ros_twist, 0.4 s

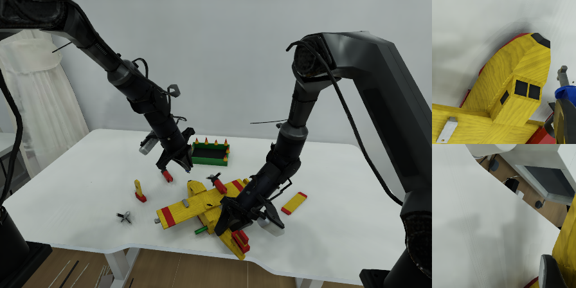R 180 -39 43, -40 58 -71, -41 58 71, 30. L 328 80 123, 17 -30 -94, 87 -39 28, 7. Camera -175 -57 511, 85 9 -52, 11 -99 0

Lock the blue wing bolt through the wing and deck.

right_twist: {linear: {x: 0.000, y: 0.000, z: 0.000}, angular: {x: 0.00, y: 0.00, z: 0.00}}
right_gripper: {position: 0.000}
left_twist: {linear: {x: -0.101, y: -0.087, z: 0.012}, angular: {x: -0.23, y: 0.40, z: 0.24}}
left_gripper: {position: 0.000}
